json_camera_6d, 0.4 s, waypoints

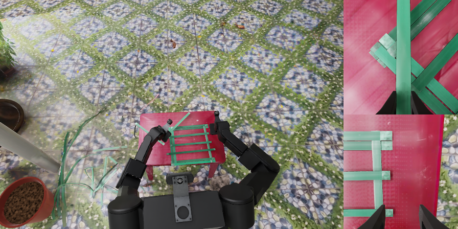R 277 101 1287, -2 21 98, 100 -7 4, 33. L -29 127 1334, 37 9 93, 75 56 -35, 13. Camera 1245, -2 -53 -85
{"right": {"position": [0.277, 0.101, 1.287], "rotation": [-0.078, -0.975, 0.210, 0.997, -0.072, 0.037], "gripper": 0.033}, "left": {"position": [-0.029, 0.127, 1.334], "rotation": [0.552, -0.822, -0.139, 0.749, 0.562, -0.351], "gripper": 0.013}}

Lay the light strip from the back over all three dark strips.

{"right": {"position": [0.230, 0.081, 1.312], "rotation": [0.159, -0.947, 0.278, 0.985, 0.133, -0.109], "gripper": 0.034}, "left": {"position": [0.074, 0.196, 1.277], "rotation": [0.378, -0.917, -0.129, 0.876, 0.399, -0.272], "gripper": 0.000}}
